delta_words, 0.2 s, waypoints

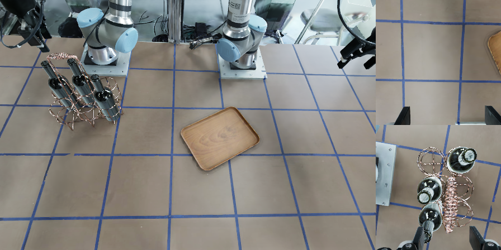R -413 450 535, 0 100 1, 21 1 -98, 59. L 552 455 488, -2 100 3, -100 -2 -5, 88. Camera 820, 5 87 49, 100 -5 0

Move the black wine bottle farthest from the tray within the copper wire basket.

R left 63 down 12 away 18 tipaway 1 tipright 7 close 1 L right 0
